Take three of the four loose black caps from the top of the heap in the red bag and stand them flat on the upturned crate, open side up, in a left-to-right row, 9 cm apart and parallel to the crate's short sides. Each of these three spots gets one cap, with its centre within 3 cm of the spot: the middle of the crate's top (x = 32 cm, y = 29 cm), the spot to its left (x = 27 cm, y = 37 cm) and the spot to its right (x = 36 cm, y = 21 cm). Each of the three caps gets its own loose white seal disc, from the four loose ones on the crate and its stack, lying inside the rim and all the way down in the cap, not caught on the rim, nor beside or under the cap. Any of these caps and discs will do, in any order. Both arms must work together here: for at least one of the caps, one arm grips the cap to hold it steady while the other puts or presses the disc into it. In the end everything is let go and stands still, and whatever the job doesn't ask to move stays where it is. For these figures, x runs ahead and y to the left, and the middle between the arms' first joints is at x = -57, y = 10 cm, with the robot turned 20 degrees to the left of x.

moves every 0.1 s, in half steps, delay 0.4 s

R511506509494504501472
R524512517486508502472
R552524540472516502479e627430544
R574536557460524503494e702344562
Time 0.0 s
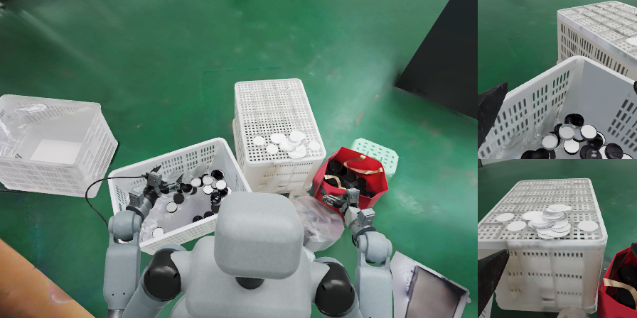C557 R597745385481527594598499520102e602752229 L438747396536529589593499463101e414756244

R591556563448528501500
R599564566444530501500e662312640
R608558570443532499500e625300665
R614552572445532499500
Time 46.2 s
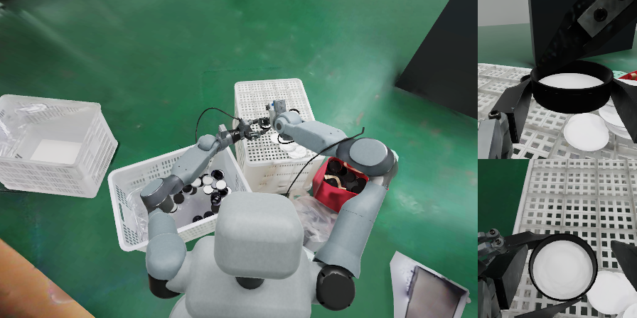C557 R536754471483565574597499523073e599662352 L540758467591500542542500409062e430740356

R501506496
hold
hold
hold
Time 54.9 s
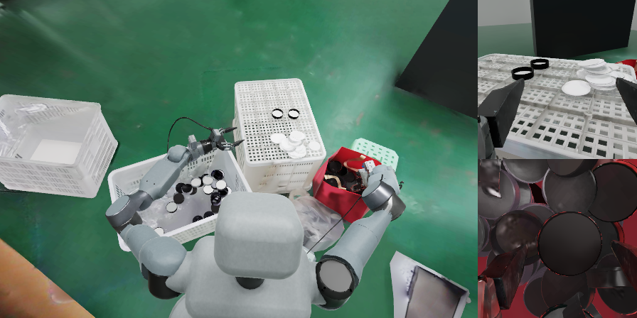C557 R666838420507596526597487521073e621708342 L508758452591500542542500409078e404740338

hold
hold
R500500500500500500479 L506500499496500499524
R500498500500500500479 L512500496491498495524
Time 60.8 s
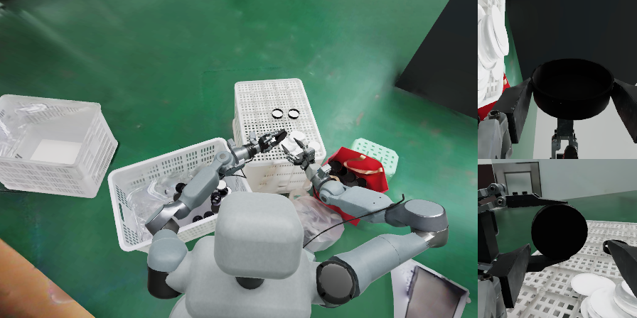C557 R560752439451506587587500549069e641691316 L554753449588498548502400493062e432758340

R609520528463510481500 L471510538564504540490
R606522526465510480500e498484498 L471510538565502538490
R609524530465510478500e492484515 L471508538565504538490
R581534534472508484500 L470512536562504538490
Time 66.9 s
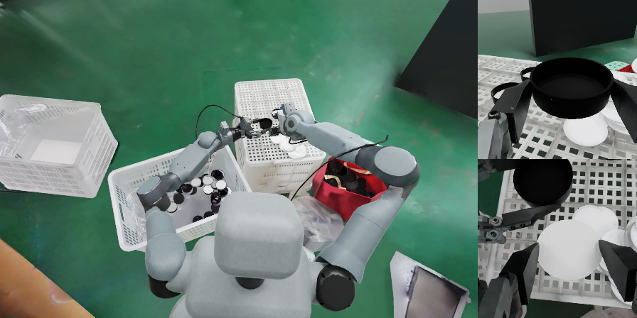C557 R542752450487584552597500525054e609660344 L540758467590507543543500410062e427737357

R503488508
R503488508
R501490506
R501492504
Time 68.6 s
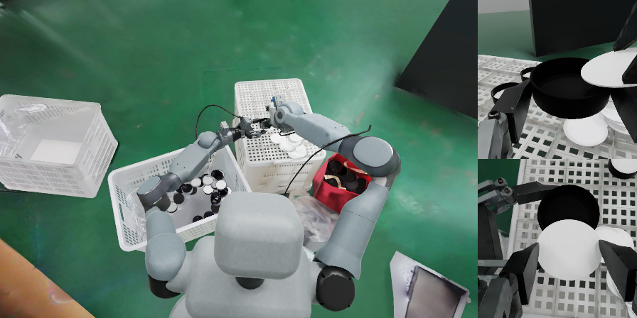C557 R537753462488584553597499524054e597658351 L540758467590507543543500410062e427737357

R498506512e480496505
R497506504e486492502
hold
hold
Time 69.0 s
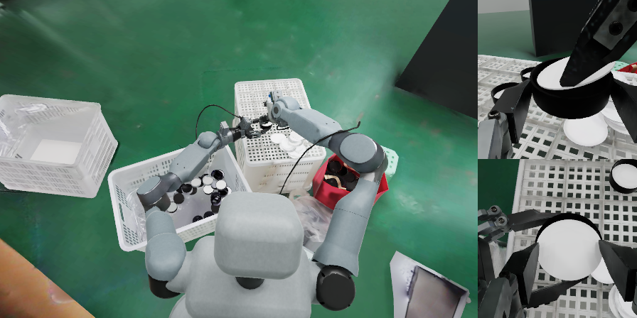C557 R536754468488584553597499523054e591660355 L540758467590507543543500410062e427737357

hold
R500498500500500500521
R500498500500500500521
R500500502508500503516
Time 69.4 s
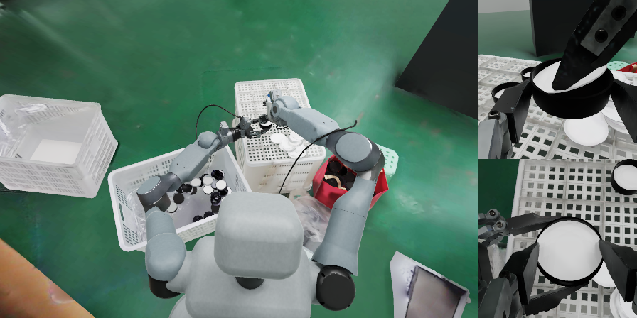C557 R535755468488584552597499524054e589660355 L540758467590507543543500410062e427737357

R502504502517500504505
R501512492527498507500
R494516489538498509500
R493526481534498510500
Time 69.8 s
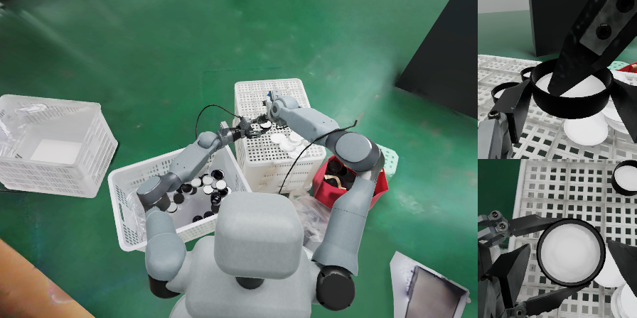C557 R535753470487582555597499523073e591660354 L540758467590508543543500410062e427737357

R489534477525498509500
R492528483515498504500
R496522488508498503500
R497508494
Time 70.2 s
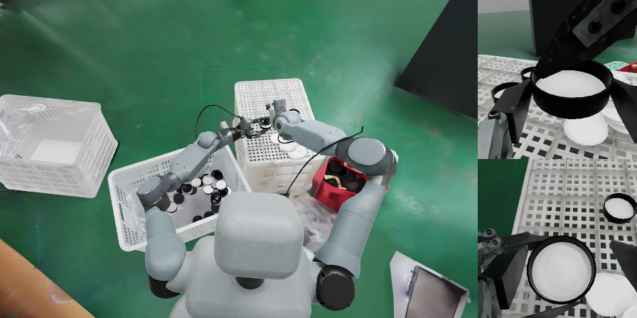C557 R536753471483565574597499523073e598661352 L540758467590508543543500410062e427737357

R501508494
R497504496
R497504496
R497504496
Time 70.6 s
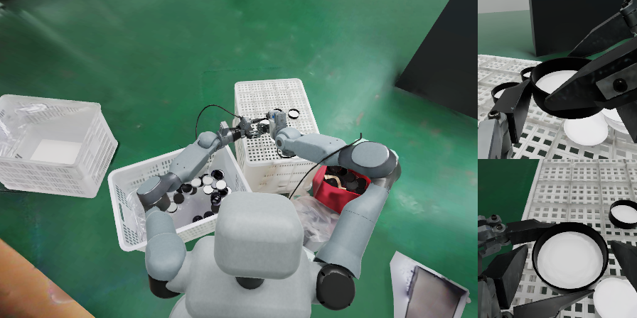C557 R536756470481558580597499523073e602664351 L540758467590508543543500410062e427737357

R497504496
hold
hold
hold
hold
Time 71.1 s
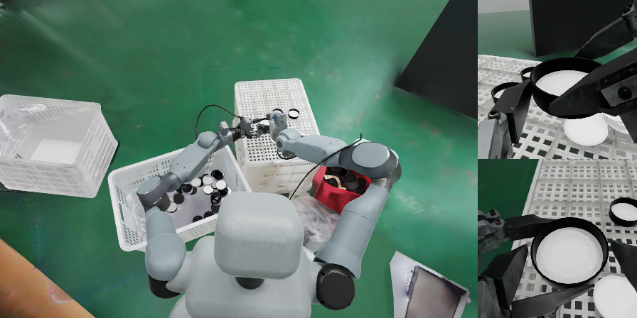C557 R535757469481558579597499524073e602665351 L540758467590507543543500410062e427737357

R500498500500500500479
R500498500500500500479
R500498500500500500484
R500498500500500500489
R500498500500500500489
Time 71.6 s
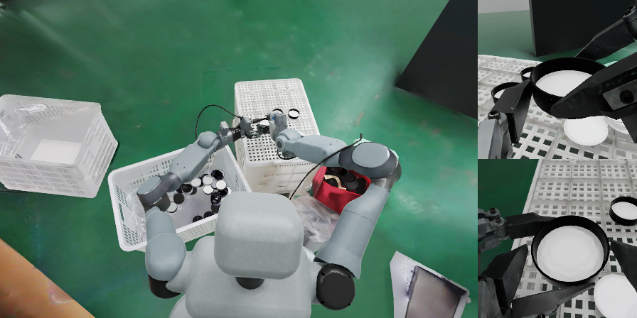C557 R535757469481558579597499524068e602665351 L540758467590507543543500410062e427737357

R500498500500500500489
L500500500500500500517
L500500500500500500517
R497498508 L476498489500500500514
R496500515 L452496476500500500505
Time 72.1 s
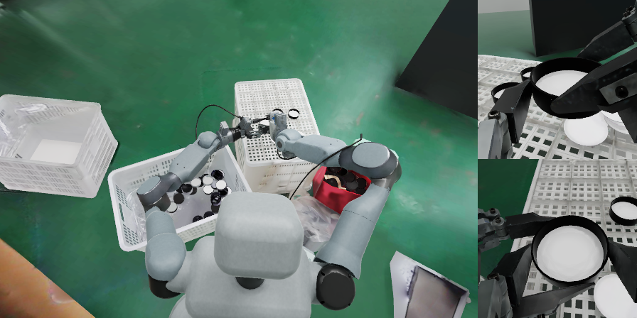C557 R535757469481558579597499524063e602665351 L540758467590507543543500410062e427737357

R493502535 L404498458
R490504550 L379494441
R494516573500504500490 L384494443
R497528587 L408492448e429500439
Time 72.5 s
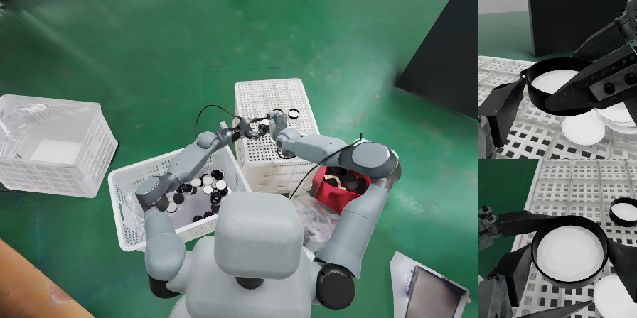C557 R535756470481558579597499524063e600666352 L536757465590507543543501410078e421737354

R502550595502508500490 L444494461e458504457
R511560599502510500490 L461498477
R509566586500508500490e442600532 L484498488
R512562575502508500490e447602523 L493500495
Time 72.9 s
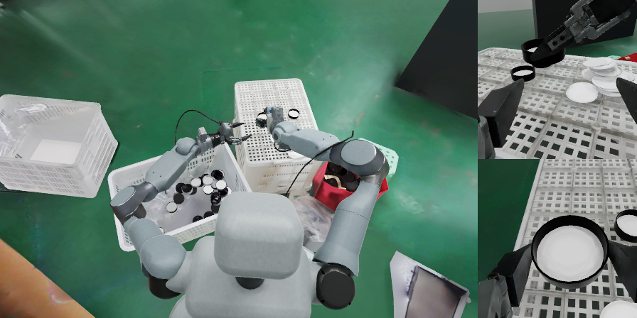C557 R532760482481558579597500524063e593672358 L514756455590508543543501410078e406736344

R512558557502506502490
R504558544
R508546531 L496502501
R509538523 L496502501
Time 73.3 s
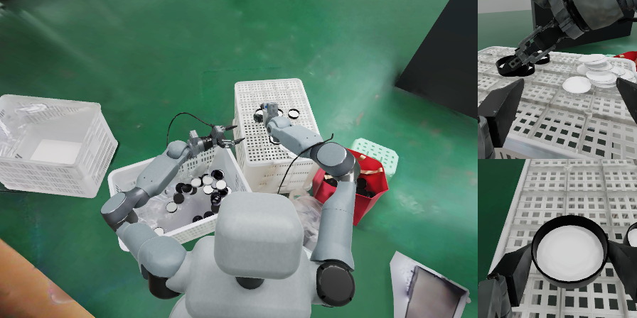C557 R533772499485558580598499519063e581688364 L509756452590508543543500410078e401736339

R508526513
R505518507
R503508504
R502504502
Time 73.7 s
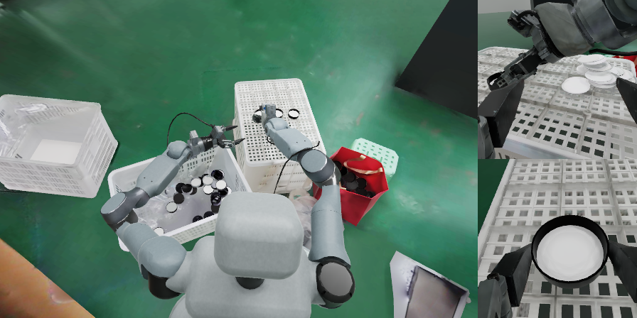C557 R533782505485557580598500518063e573700366 L509756452590507543543500410078e401736339

hold
hold
R498504500
R498504500
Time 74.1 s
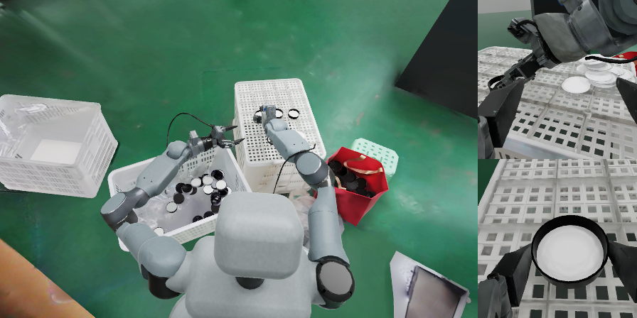C557 R533783506486557581598500518063e570703366 L509756452590507543543500410078e401736339

hold
hold
hold
R500502498500502500514
R500500498500502500513
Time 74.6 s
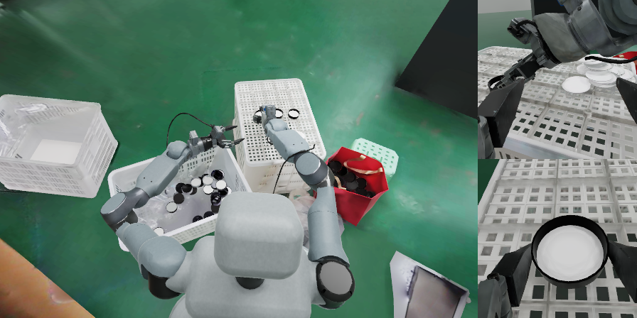C557 R533784506486557581598500518063e570704366 L509756452590507543543500410078e401736339

R499482494500500500511
R505460491
R524422467
R537402441
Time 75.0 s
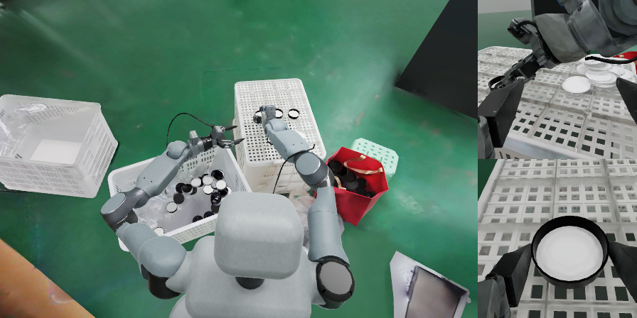C557 R533784506486558581598499517072e571702366 L509756452590507543543500410078e401736339

R551400415
R551414398e635416440
R548438403e617442438
R536446419
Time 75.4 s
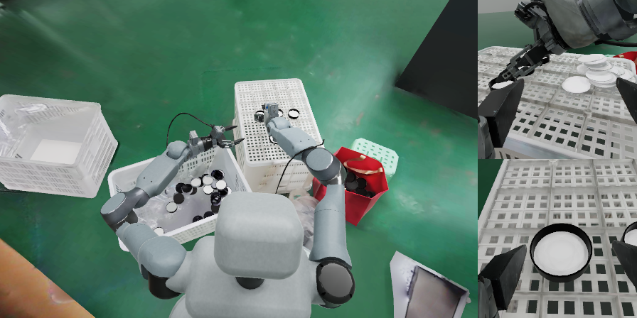C557 R540772501488557581599498516075e583691363 L509756452590507543543500410078e401736339

R517460445
R516474468
R506492483
R503496494
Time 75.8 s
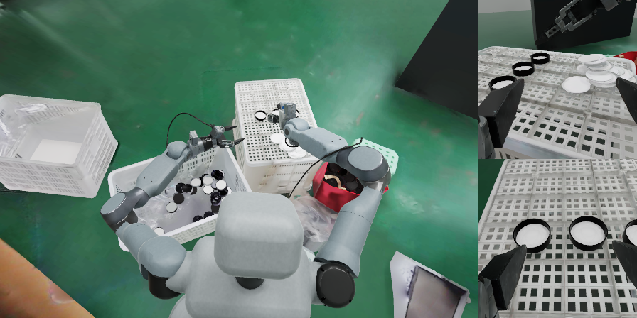C557 R551757484487557581599499517075e604676353 L509756452590507543543500410078e401736339

hold
hold
hold
hold
